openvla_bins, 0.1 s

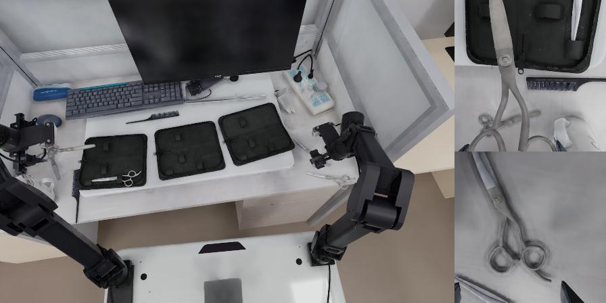R 337 23 950, -7 25 96, 94 -31 15, 70. L -534 -2 796, 16 26 95, 20 94 -29, 57. Camera 917, -1 -46 -89

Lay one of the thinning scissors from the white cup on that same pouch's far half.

128 128 128 128 128 128 203 135 125 138 129 137 132 45
